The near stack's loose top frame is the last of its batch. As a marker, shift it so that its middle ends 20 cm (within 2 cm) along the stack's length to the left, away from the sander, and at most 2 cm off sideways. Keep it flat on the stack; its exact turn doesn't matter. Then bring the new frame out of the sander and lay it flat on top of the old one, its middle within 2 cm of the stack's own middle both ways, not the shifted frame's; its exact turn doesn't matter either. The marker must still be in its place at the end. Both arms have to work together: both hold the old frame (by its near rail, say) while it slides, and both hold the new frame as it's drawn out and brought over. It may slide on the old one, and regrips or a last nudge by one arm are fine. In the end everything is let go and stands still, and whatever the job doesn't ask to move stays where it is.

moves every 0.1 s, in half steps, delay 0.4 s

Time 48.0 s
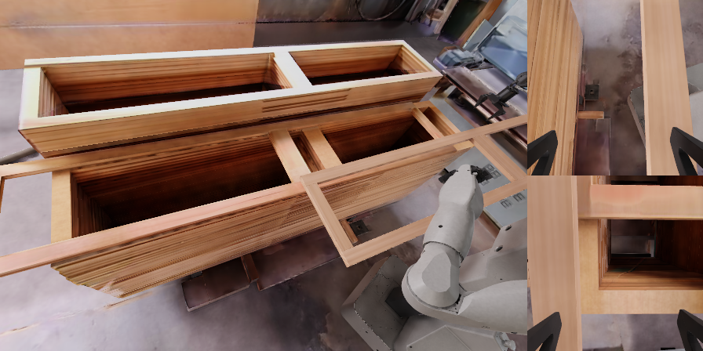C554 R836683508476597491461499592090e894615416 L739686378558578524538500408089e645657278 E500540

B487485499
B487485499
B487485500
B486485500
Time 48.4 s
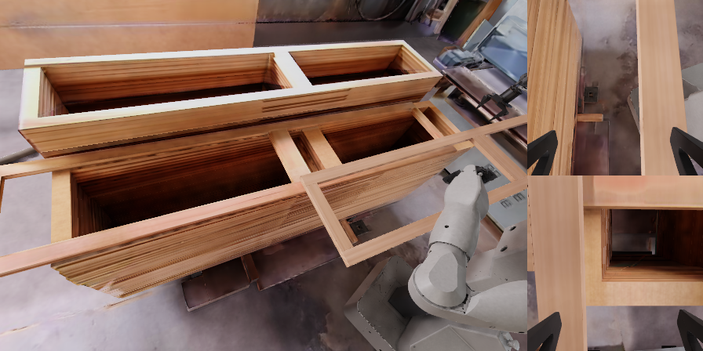C554 R840683508476597491461499592090e898615416 L743686378558578524538500408089e649657278 E500540

B486485500
B486485500
B486485500
B487485500
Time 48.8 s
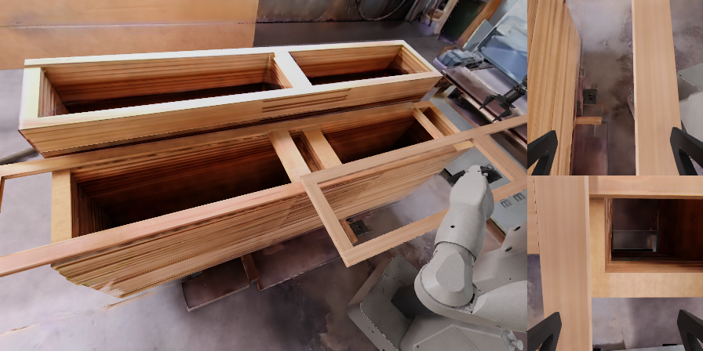C554 R845683508476597491461499592090e903615416 L748686379558578524538500408089e654657278 E500540

B487485500
B487486500
B486486499
B486486499
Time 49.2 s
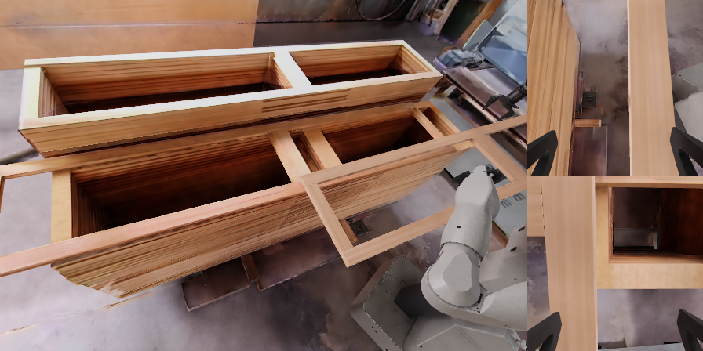C554 R850683508476597491461499592090e908615416 L753686379558578524538500408089e659657278 E500540

B486485500
B487485500
B487485500
B487485500
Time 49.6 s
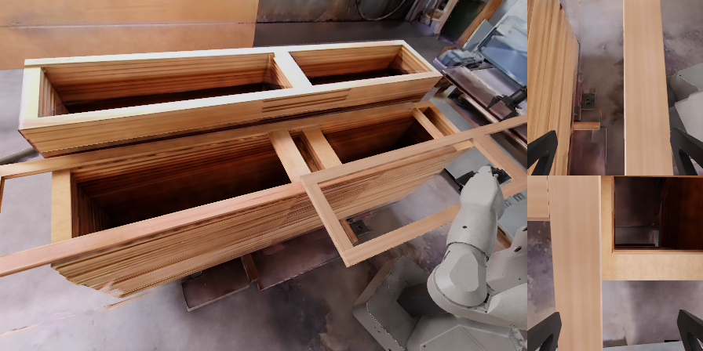C554 R856683509476597491461499592090e914615416 L759686379558578524538500408089e664657279 E500540

B486485499
B486485499
B486485500
B486485500
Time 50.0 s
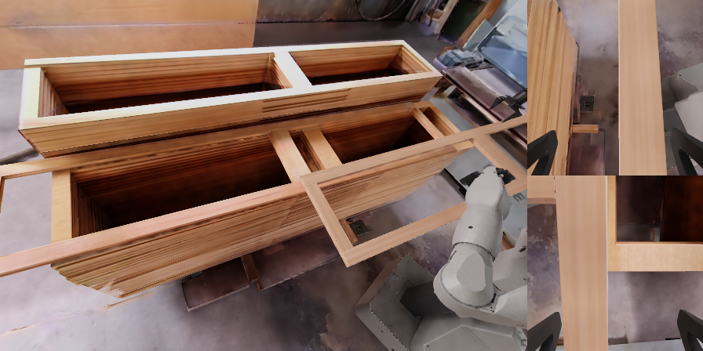C554 R860683509476597491461499592090e918615416 L763686379558578524538500408089e669657279 E500540

B487485500
B487486500
B487486499
B486486500
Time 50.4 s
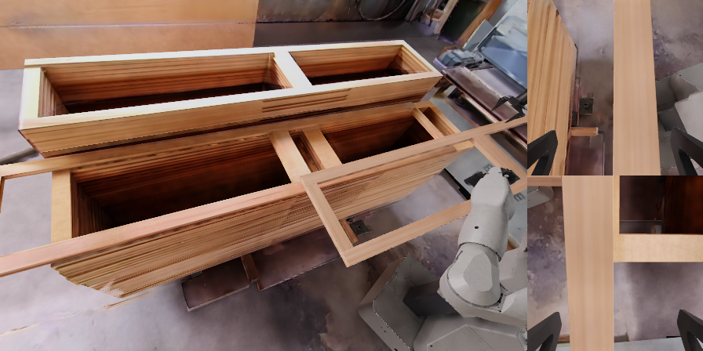C554 R865683509476597491461499592090e923615416 L768686380558578524538500408089e674657279 E500540

B486485500
B486485500
B486485500
B487485499
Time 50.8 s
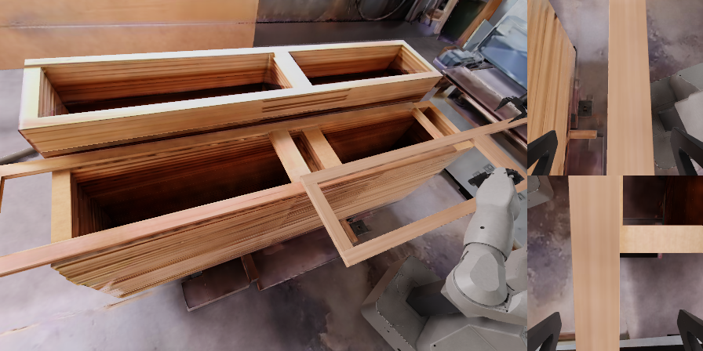C554 R870683509476597491461499592090e928615417 L773686380558578524538500408089e678657279 E500540

B487485499
B487485500
B487485500
B486485500
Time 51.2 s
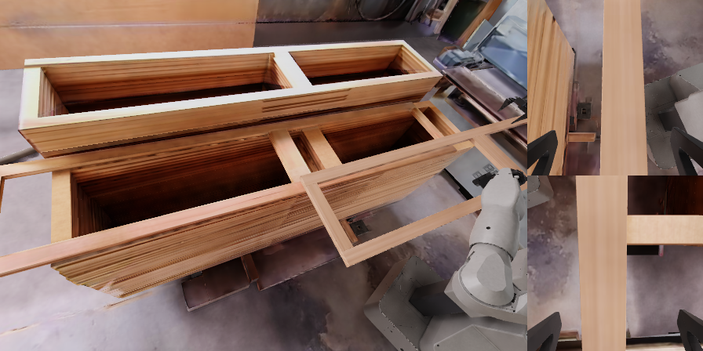C554 R875683509476597491461499592090e933615417 L778686380558578524538500408089e683657279 E500540

B486486500
B489489500
B493493500
B496497500
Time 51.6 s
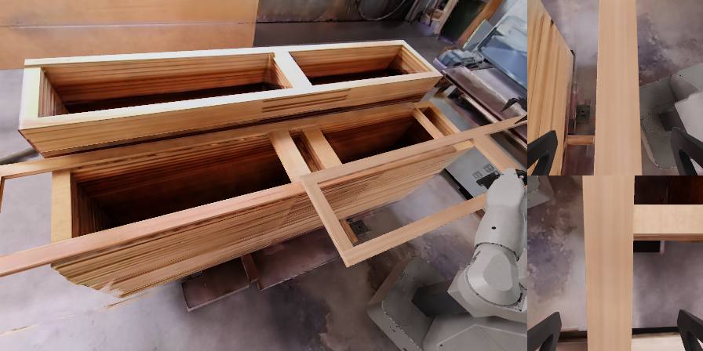C554 R880683509476597491461499592090e938615417 L783686380558578524538500407089e688657280 E500540

hold
hold
hold
R506512503 L507512504
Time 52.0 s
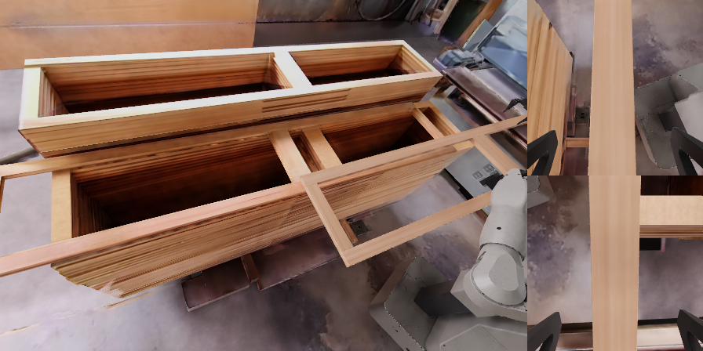C554 R884683510476597491461499592090e942615417 L787686380558578524538500407089e692658280 E500540

R513524504 L513524509500500497500
R511546502 L515544508
R506560500 L509560505e506510500
R499560499 L501556501e503504497
R493554496 L499544501
R493538499 L496526504
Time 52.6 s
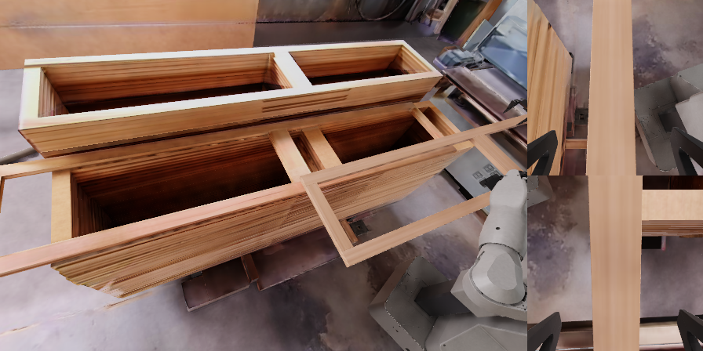C554 R886686510476597491462499593090e942615417 L788689381559577524538500407089e693659280 E500540

R497526500 L499524501
R497514500499500501460 L501514499500502500460
R497506500499500501460 L500506500500502500460e497494503
R497502500500498500460 L499500501500500500460
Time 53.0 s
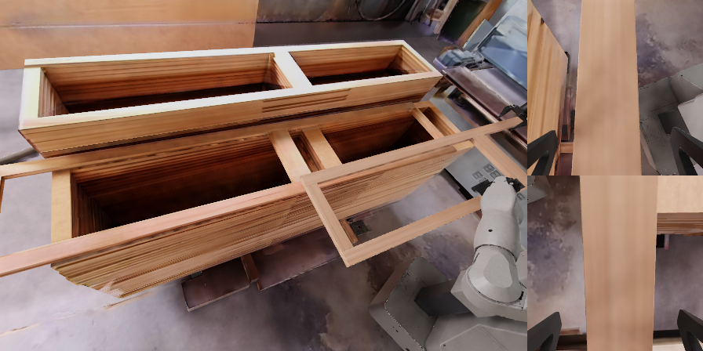C554 R887697510477597491462500593090e941618418 L789699381559577524538500407089e694661280 E500540

R497502500500498500476 L500498500500500500477
R496500502500498500480 L500496497499502499480
R497500500500498500480 L500498497499500499480
R497502500500500500480 L501498496499500499480
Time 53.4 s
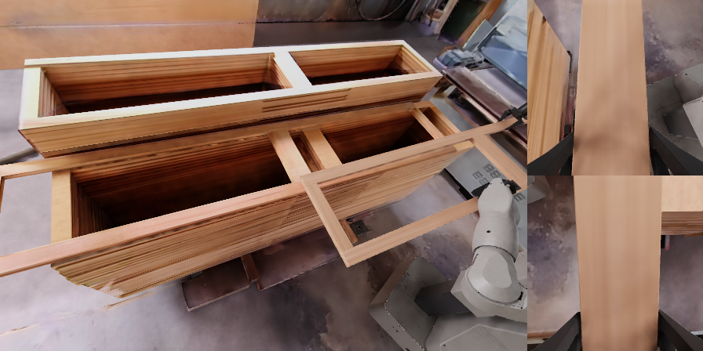C554 R887699510476597491463500593054e940619418 L789702382559577525538501407053e694662279 E500540

R497494500 L503482497499502501490
R497484500500500503490 L501466499
R497480500 L499458499499500504490
R501478499500500503490 L500448500
R503484500 L501454501
R507486504 L499466507e489476506
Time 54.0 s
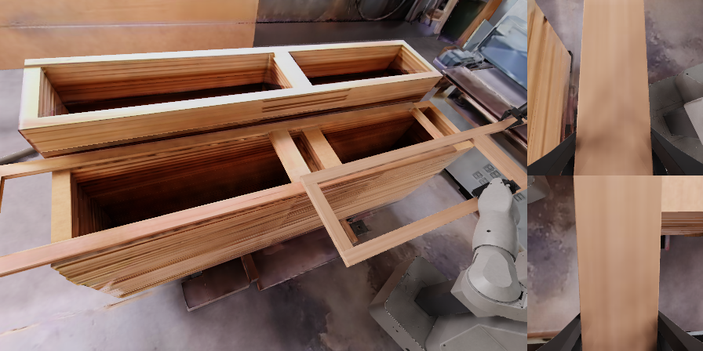C554 R887699510476597491462500593051e940619418 L789702382558578524538501407052e694661280 E500540

R509486505 L499474507e490480505
R507488504 L500472508
R506488505 L500472508
R507488504 L500474508
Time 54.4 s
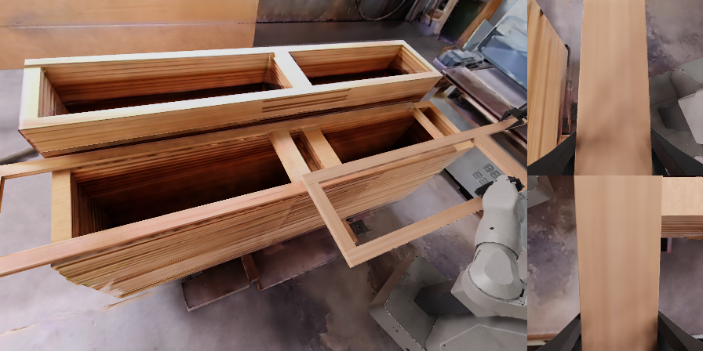C554 R886698509475596489462501593051e940619418 L789699380556580522538499408052e693659281 E500540

R506488505 L500478508
R503490506 L502482510
R500492506 L500486508
R500492506 L500490508
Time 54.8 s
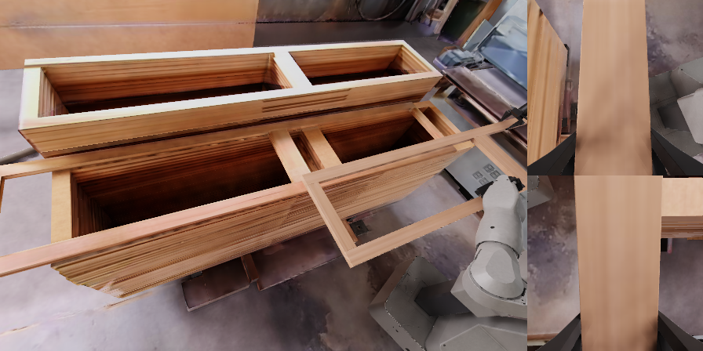C554 R886698509475596489462501593051e941618418 L789698380556580522538498408052e693658282 E500540

R500492506 L500492508
R500494506 L502494507
R499496504 L500496506
R500496503 L499498504
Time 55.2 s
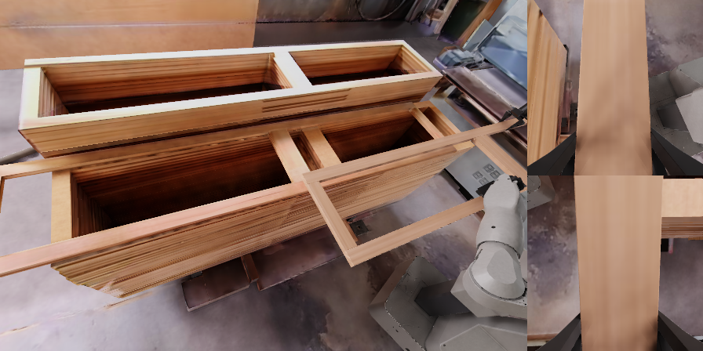C554 R886698508475596488462502593051e941618418 L788697380556580522538498408052e692657281 E500540

R499496501 L500498503
hold
hold
hold
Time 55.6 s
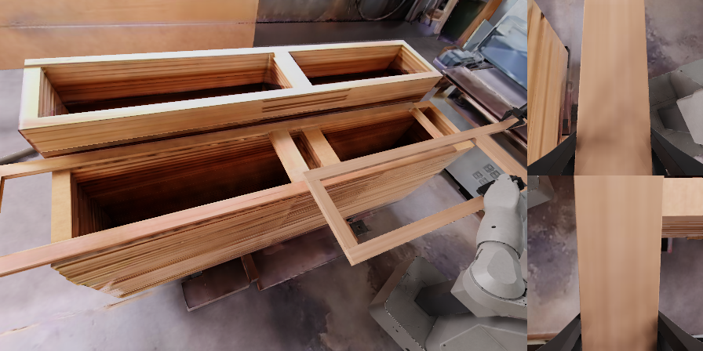C554 R886698509475596489462501593051e941618418 L789697380557579522538499407052e692657281 E500540

hold
R494498497 L493500499
R488498495 L487502496
R478498491 L478502491
R474496490 L471502487
R465498485 L461502483e483468465
R458498483 L455502481e481464461
R448498480 L444500478
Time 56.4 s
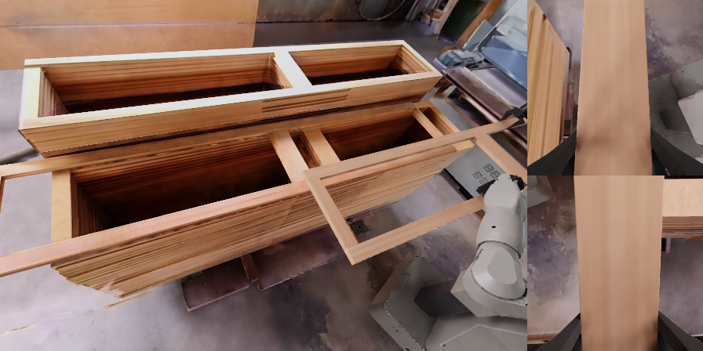C554 R886697509475596490462500593051e941618418 L788696381557579523538500407052e692656281 E500540

R437496477 L437500475
R424500471 L424502468
R415502468 L415504466
R405500467 L405504465
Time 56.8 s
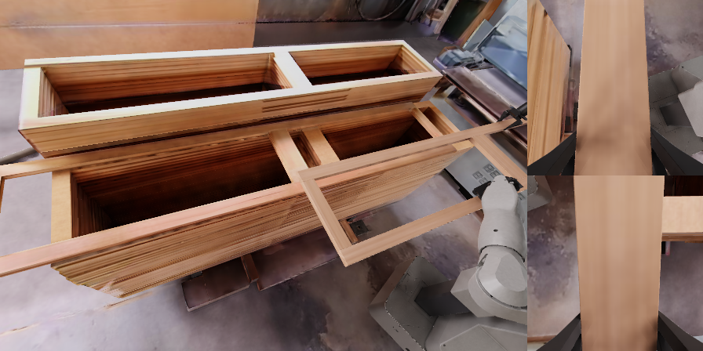C554 R879697506476596490462500593051e941618418 L781696378557579523538500407052e689652275 E500540

R399502465 L401504463
R392500467 L394504462
R387502464 L389502461e504480425
R384498467 L388502463e507484430
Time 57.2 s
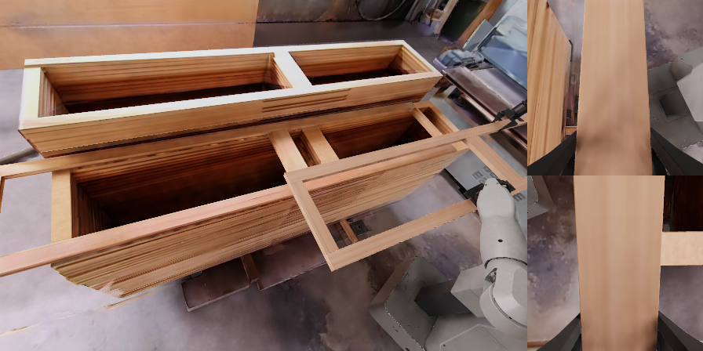C554 R866696501476597490462500593051e939620419 L767695373558578523537500407052e687646264 E500540

R382496469 L387506464
R382502466 L389506464
R384502467 L391504465
R386496474e438560527 L391500471
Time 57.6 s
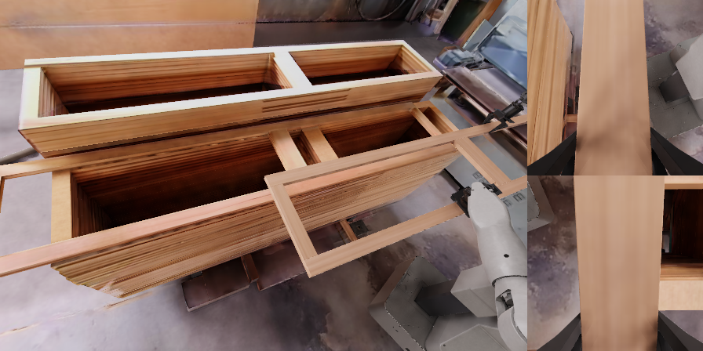C554 R847696495476597490463500593051e934625423 L748694367557578523537500407052e687641251 E500540

R389492477e433560526 L394496474
R391500474 L398498475e507498477
R394508471 L401502472e506502481
R397506476 L410510474
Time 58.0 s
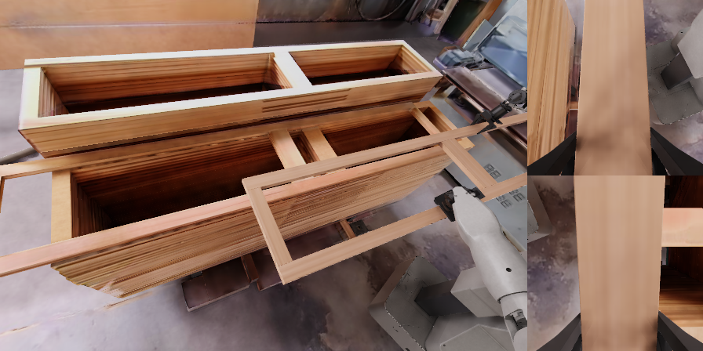C554 R826696490476597490462500593051e924633429 L727695362557578524537501407052e688638242 E500540

R399498483 L411508479
R399494483 L409500481
R399492486 L407494486
R399490489 L409494490
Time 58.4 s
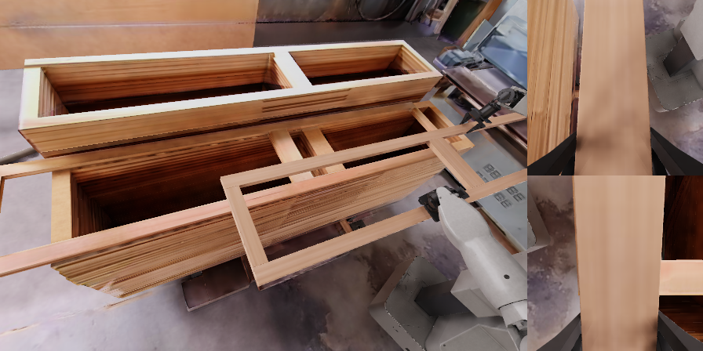C554 R807696487476597491462500593051e911642433 L708694359557579524537501407052e688637240 E500540

R402488492 L412496493
R403490493 L413496494
R405490494499498504490 L415494495e497508524
R406488496 L418492495e496508529
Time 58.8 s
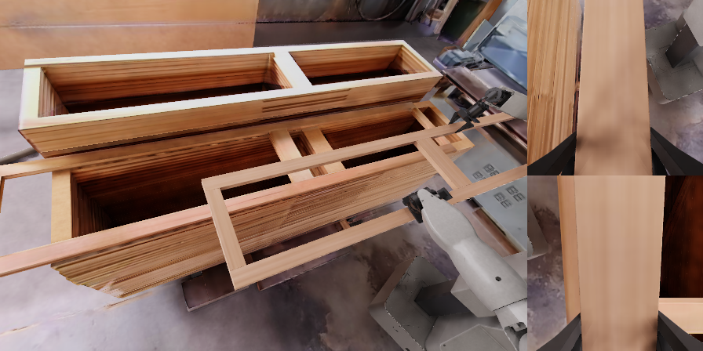C554 R791696486476597490462500593051e897647437 L692695358557579524537501407052e688637241 E500540

R408488500 L419498497
R409492498 L423500498
R412492501 L425496499
R424488503 L435490500
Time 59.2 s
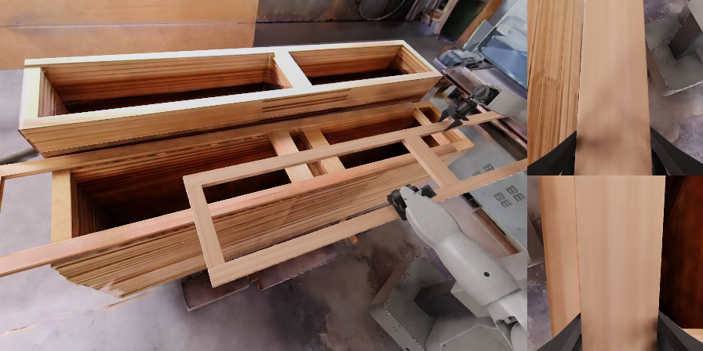C554 R775696487476597490462500593051e882650439 L676694359557579524537501407052e687638247 E500540

R431486502 L443488500
R443488503 L455488496
R450488501 L462492495e494482519
R462490497 L471492493e494478513
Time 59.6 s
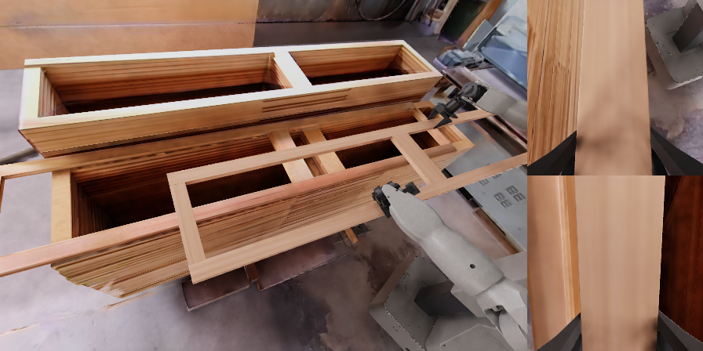C554 R762697489476597490462500593051e868651440 L663696361557579524537501407052e686639255 E500540

R467488494 L473486491
R476486494 L483486489
R480488492 L488490486
R484490491 L492492485
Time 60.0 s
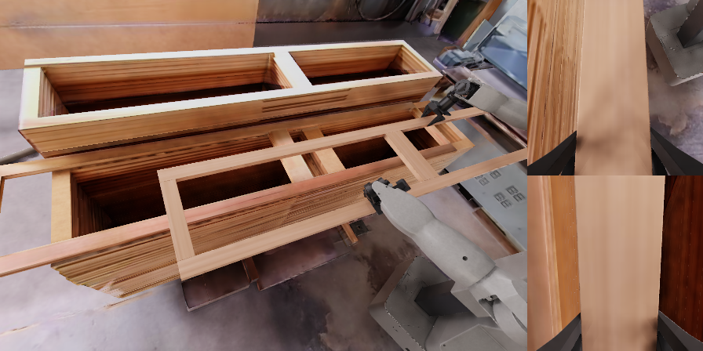C554 R754697491476597490462500592051e859650440 L656696363557579524538501407052e685639261 E500540

R485492489 L494494483
R485492489 L494494483
R487492491 L494494483
R490492493 L494494486
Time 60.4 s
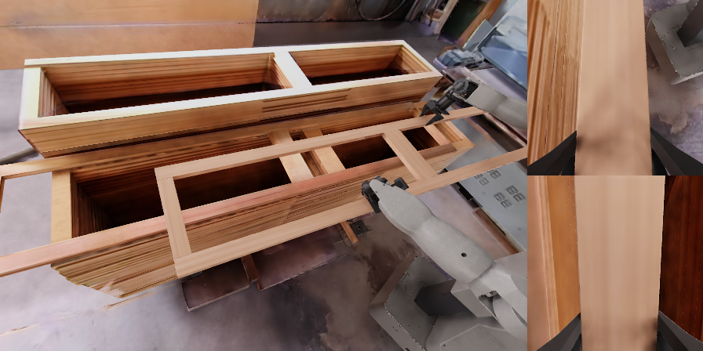C554 R752696492476596490462500593051e857650440 L654695364556579524537502407052e685638263 E500540

R493492496 L497496489
R494494497 L500500494
L503502497
L504504498
L503502497
R500498503
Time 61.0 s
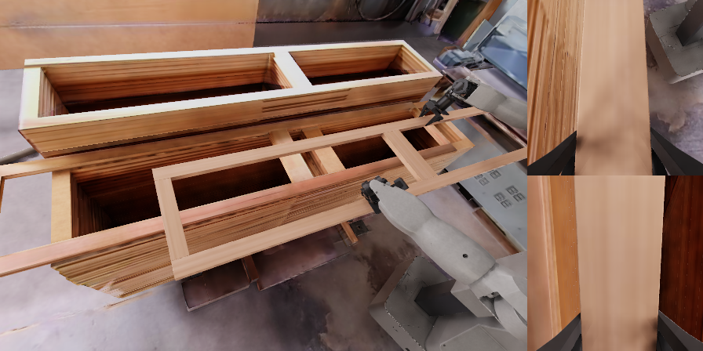C554 R751696491476596489462501592051e856650440 L653693362556579524538501407052e684637262 E500540

hold
B502503500
B506506500
B509509500
B513512500
B514513500
B515513500
B515513499
B515513500
B515513500
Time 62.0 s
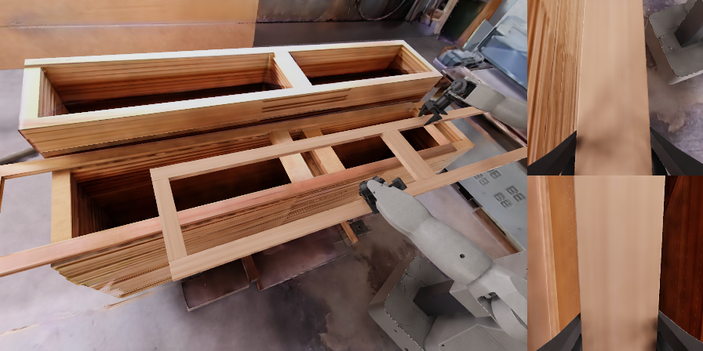C554 R748696491476596490462500592051e854649440 L650693362557579523538501407052e682637262 E500540

B516514500
B516514500
B516514500
B516513500
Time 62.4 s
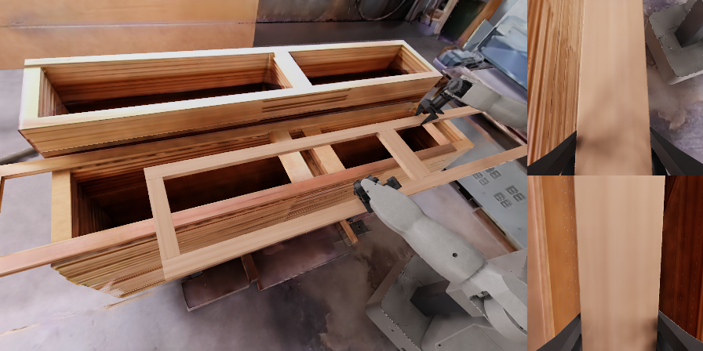C554 R744696491476596490462500592051e849649440 L646693363557579524538501407052e677637263 E500540

B515513500
B515513500
B515513500
B515513500
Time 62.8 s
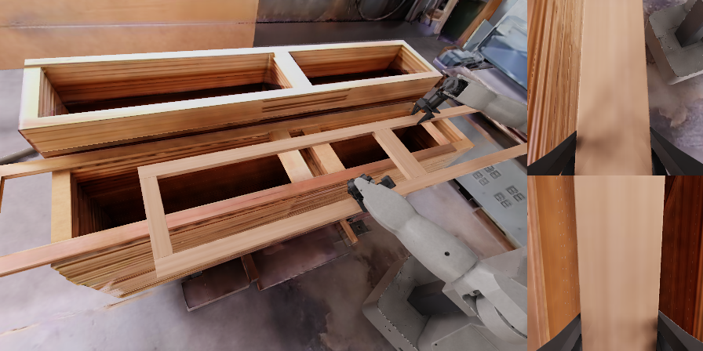C554 R738696492476596490462500592051e844649441 L640693363557579524538500407052e672637263 E500540

B515513500
B515513500
B515513500
B516513500
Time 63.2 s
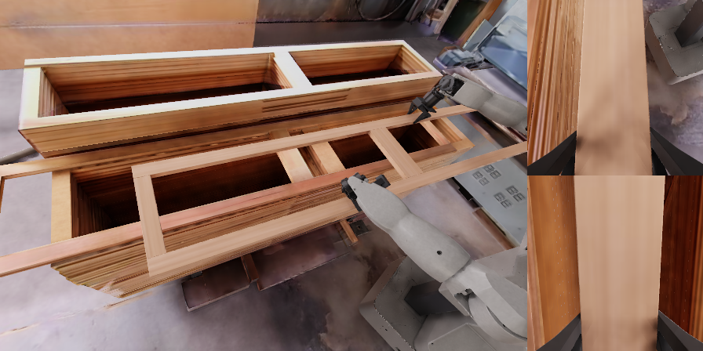C554 R733696492476596490462500592051e839649441 L635693364557579524538501407052e667637264 E500540

B516514500
B516514500
B516514500
B515513500
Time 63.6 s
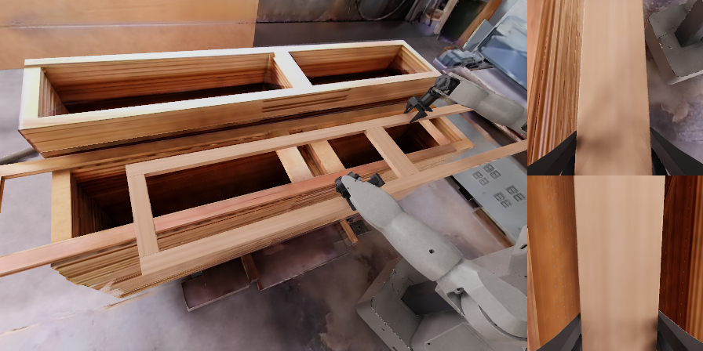C554 R729696493476596490462500592051e834649442 L631693364557579524538500407052e662637264 E500540

B515513500
B515513500
B515513500
B515513500
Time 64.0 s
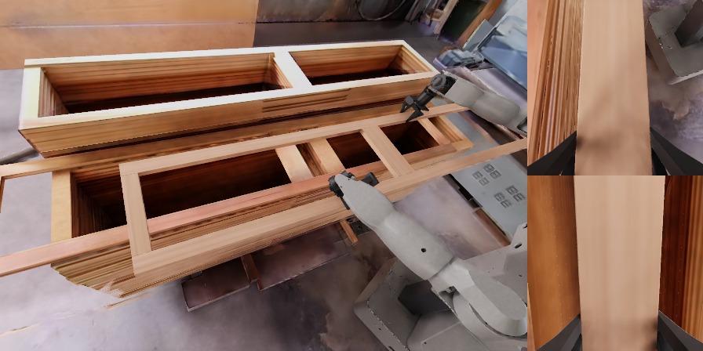C554 R723696493476596490462500592051e829649442 L625693365557579524538500407052e657637265 E500540

B515513500
B515513500
B516513500
B516513500
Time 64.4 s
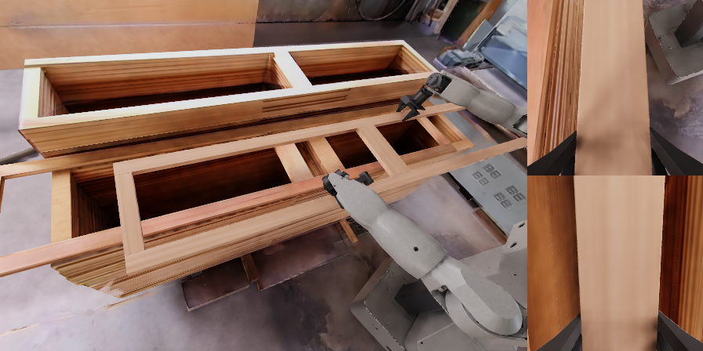C554 R719696493476596490462500592051e824649442 L621693365557579523538500407052e652637265 E500540

B516514500
B515514500
B515514500
B515513500
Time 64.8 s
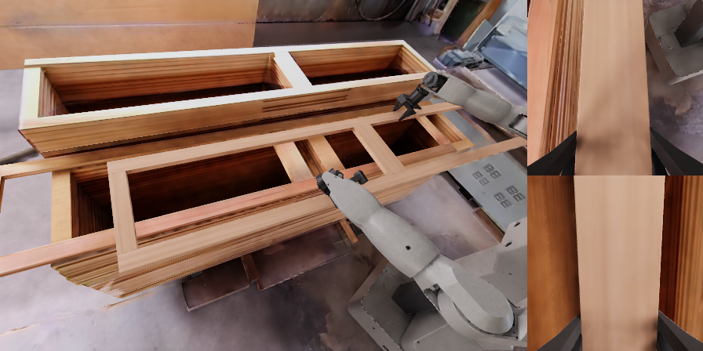C554 R714696494476596490462500592051e819649443 L616693365557579523538500407052e647637265 E500540

B515513500
B516513500
B516513500
B516513500
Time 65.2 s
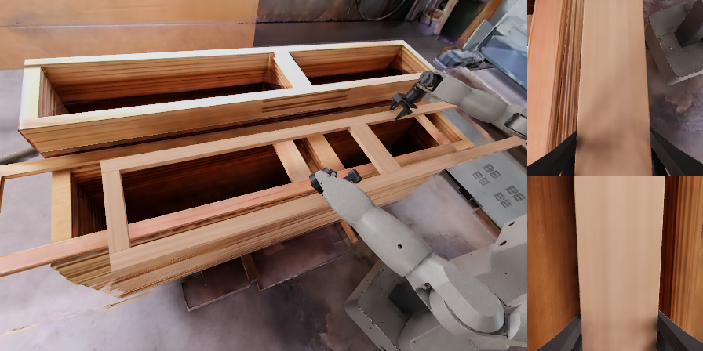C554 R709696494476596490462500592051e814649443 L611693366557579523538500407052e642637266 E500540

B515513500
B515513500
B515513500
B515513500
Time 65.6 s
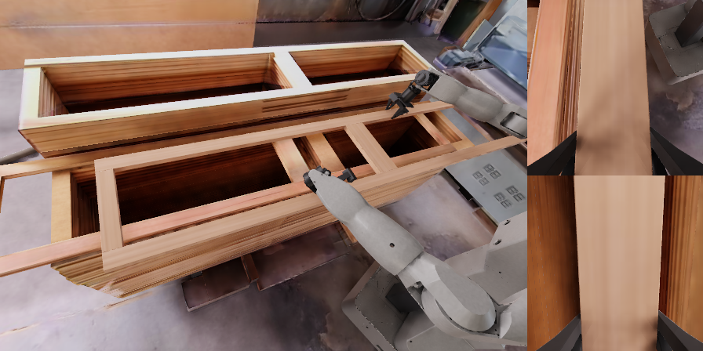C554 R704696495476596490462500592051e809649444 L606693366557579523538500407052e637637266 E500540

B515513500
B515514500
B516514500
B516514500
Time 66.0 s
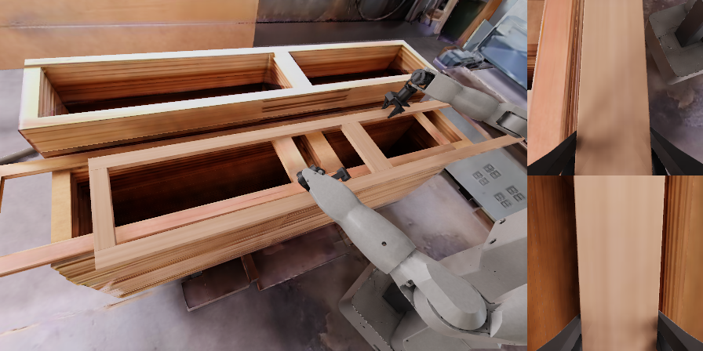C554 R699696495476596490462500592051e804649444 L601693367557579523538500407052e632637267 E500540

B516513500
B516513500
B515513500
B515513500
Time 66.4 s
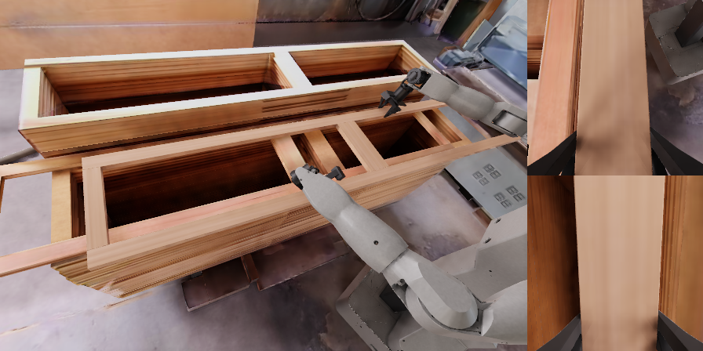C554 R693696496476596490462500592051e799649445 L595693367557579523538500407052e627637267 E500540

B515513500
B515513500
B515513500
B515513500
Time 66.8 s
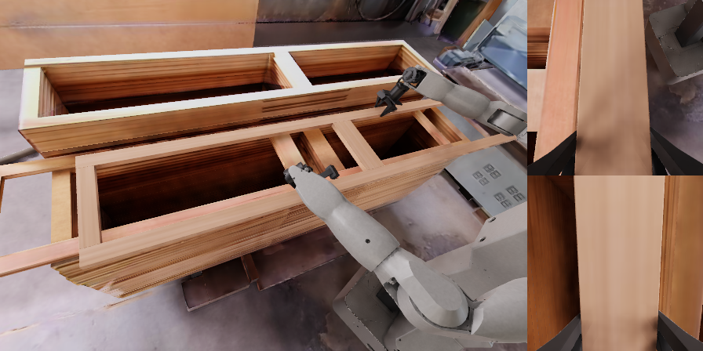C554 R689696496476596490462500592051e794649445 L591694368557579523538500407052e622637268 E500540

B515513500
B516513500
B516513500
B516514500
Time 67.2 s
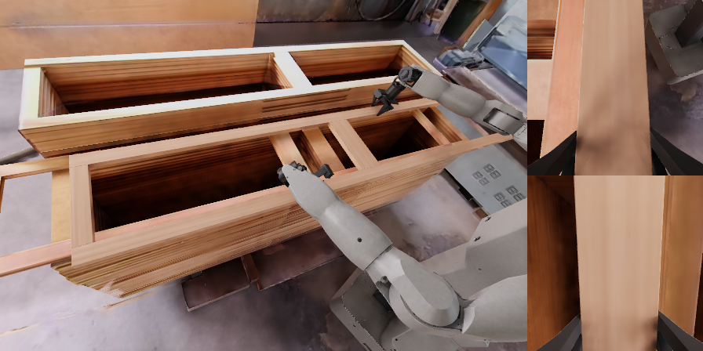C554 R684696497476596490462500592051e789649446 L586694368557579523538500407052e618637268 E500540

B515514500
B515514500
B515513500
B515513500
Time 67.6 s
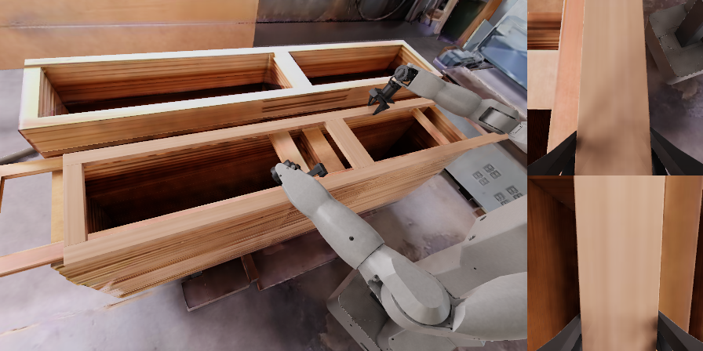C554 R679696497476596490462500592051e784649446 L581694369557579523538500407052e613637269 E500540

B515513500
B515513500
B516513500
B516513500
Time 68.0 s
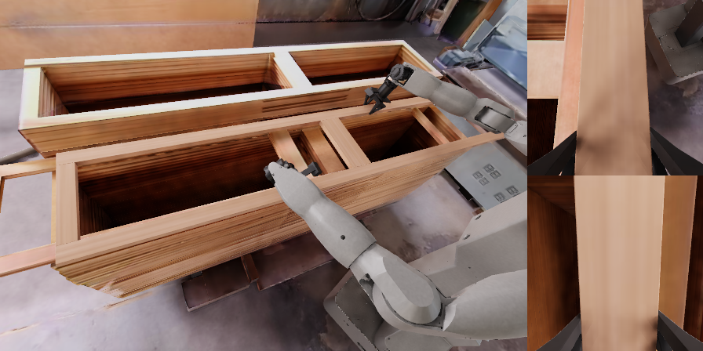C554 R674696498476596490462500592051e779649447 L576694369557579523538500407052e608637269 E500540

B516513500
B515513500
B515514500
B515514500
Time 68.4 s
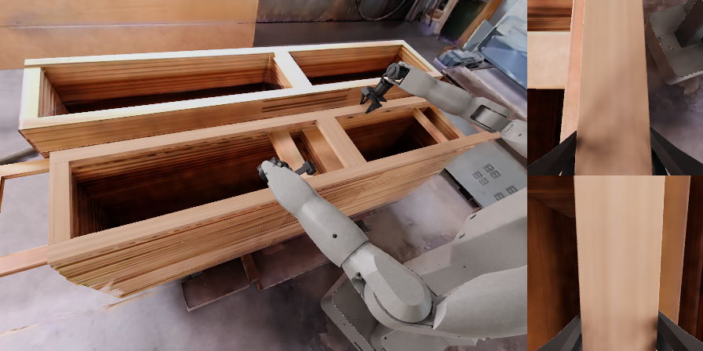C554 R669696498476596490462500592051e774649447 L571694370557579523538500407052e603637270 E500540

B512510500
B508507500
B505503500
hold
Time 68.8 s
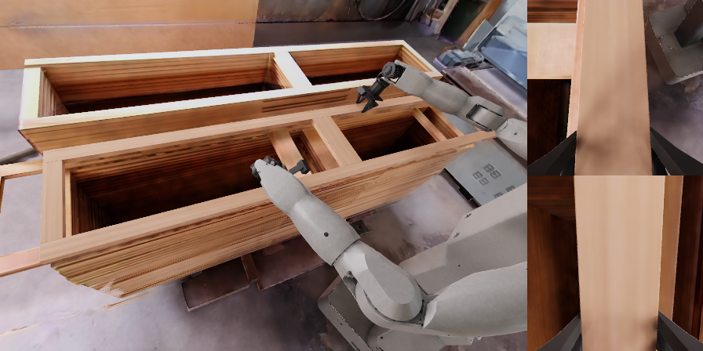C554 R664696499476596490462500592051e770649448 L566694370557579523538500407052e598637270 E500540

hold
hold
R496500507 L496502507
R491500513 L492502515
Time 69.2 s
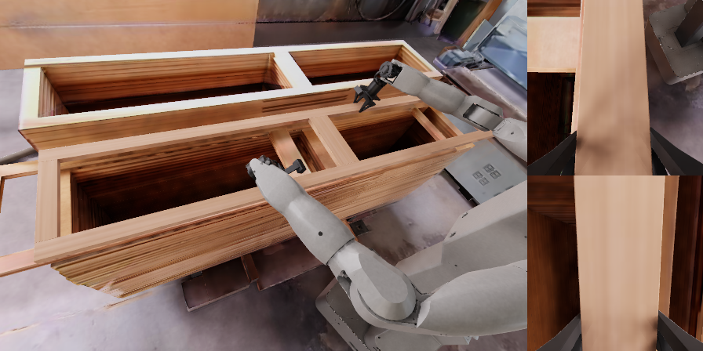C554 R661696499476596490462500592051e766650448 L563693370557579523538500407052e595637270 E500540

R485506522 L488508525
R483508528 L487512532
R482522529 L486526533e499498545
R481536526 L484538532e501502547
R485556519 L488552525
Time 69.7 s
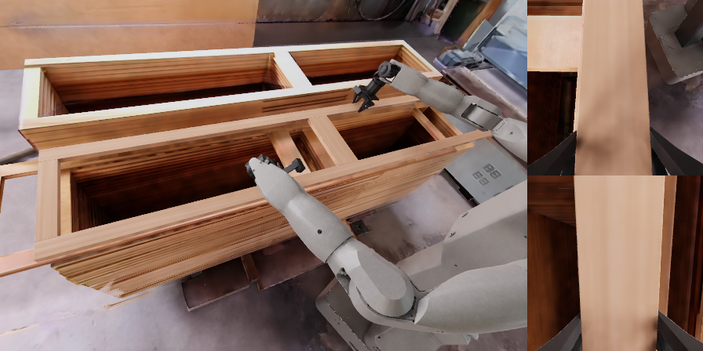C554 R660697500476596489462501592051e764650448 L563694372557579523538500407052e595637273 E500540

R488564513 L492560520
R495550506 L498550511
R500544500 L503542506
R501538501 L500538503
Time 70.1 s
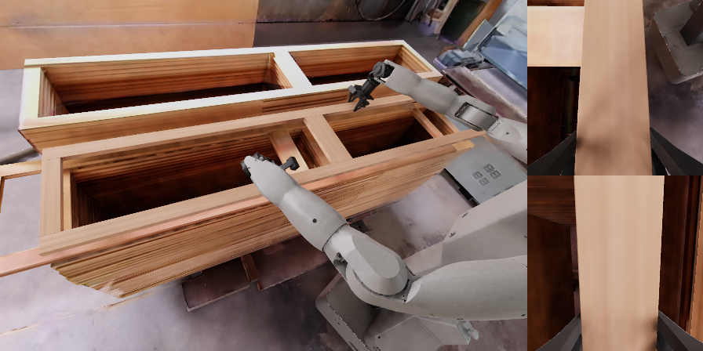C554 R657702506475596490462500592051e757650446 L559700378557579524538500407052e595639281 E500540

R499534501 L499534504
R499532499 L503534503e502500510
R500524497 L503522500e499494504
R500520497 L497512500
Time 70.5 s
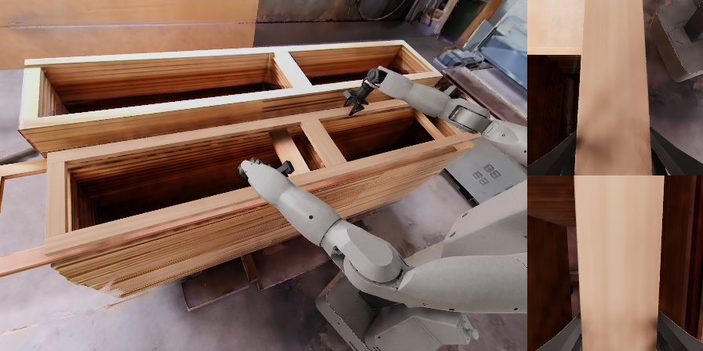C554 R656712508475596489462500592051e753653444 L558710379557579523538500407052e597642287 E500540

R499514499 L494508503
R497512500 L499508504
R500516497 L501512501
R501518496 L501518499
